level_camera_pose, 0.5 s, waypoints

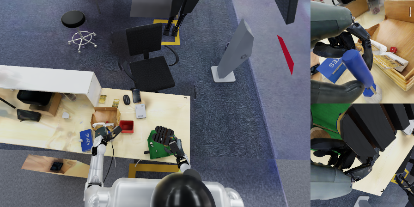R 108 1168 291, -87 35 34, 32 -12 94, 55, tips 23 87 132, 2 164 142, -23 94 76, -48 99 82, -69 120 74. L -306 1221 364, 28 95 13, 44 -1 -90, 19, tips 20 -66 81, 9 -132 136, -18 -101 65, -33 -120 76, -54 -128 64. Camera 1357, 2 89 45, 100 -2 0
R527792323413535534532488594055t500500500i500500500m500500500r500500500l500500500 L423805341528595513544499410019t500500500i500500500m500500500r500500500l500500500

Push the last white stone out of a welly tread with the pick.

R527792323413535534532488594005i500499500 L470792352544590498493502400000t500501500
